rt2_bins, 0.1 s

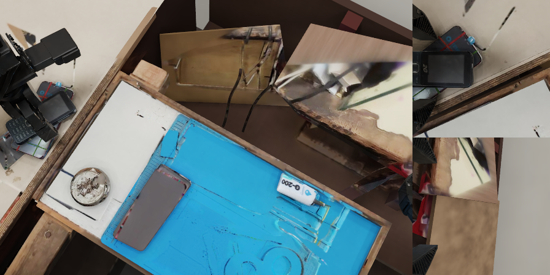R 472 -219 107, 80 13 -59, 16 -99 0, 108. L 231 474 23, 0 0 -100, -42 -91 0, 86. Camera 141 54 878, 24 14 -96, 51 -86 0

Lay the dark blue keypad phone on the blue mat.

0 128 128 128 128 128 128 0 128 128 128 128 128 128 150
